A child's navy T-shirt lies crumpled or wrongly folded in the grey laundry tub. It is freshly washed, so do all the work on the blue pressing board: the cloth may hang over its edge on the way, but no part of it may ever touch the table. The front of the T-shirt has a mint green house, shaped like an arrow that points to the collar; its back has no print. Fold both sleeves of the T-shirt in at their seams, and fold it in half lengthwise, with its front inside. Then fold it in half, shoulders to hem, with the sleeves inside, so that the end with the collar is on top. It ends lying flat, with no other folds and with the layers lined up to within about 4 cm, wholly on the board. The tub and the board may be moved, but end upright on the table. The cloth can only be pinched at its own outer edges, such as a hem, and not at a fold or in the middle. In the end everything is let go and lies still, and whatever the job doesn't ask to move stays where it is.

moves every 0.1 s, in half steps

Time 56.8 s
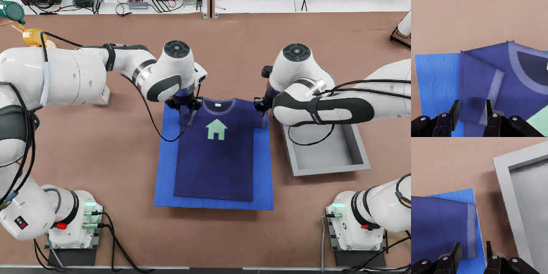C568 R554725362501600499599498483037e618591289 L473727368499600499600501493039e396598304

R496568504502506504500 L506552504
R496544502 L506528504502502496500
R498526500 L506512504502502496500
R498514500 L504508502
R498508500 L504508502
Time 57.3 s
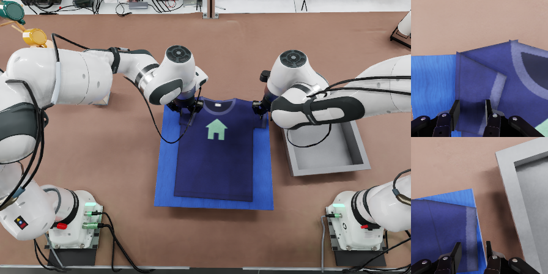C568 R553733362501600498598499482037e616593295 L473733369499600499600501492039e398600307

R498506500 L504508502
R498506500 L504508502
R500506498502502502483 L504508502
R502506498502502500483 L502508500
R502504498502500500464 L502508498
